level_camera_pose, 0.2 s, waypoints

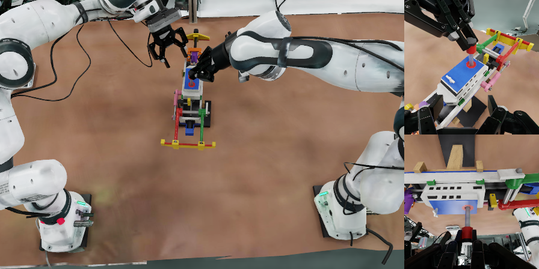R -26 863 641, -70 71 3, -4 -1 -100, 20. L -88 903 724, 43 69 -58, -79 -1 -61, 75. Camera 1221, 0 90 43, 100 0 0
R493716410430571503496499400020 L478726431543569442421499439075

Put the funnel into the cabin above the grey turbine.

R494720410430571503496500400000 L478726431543569442420498439076
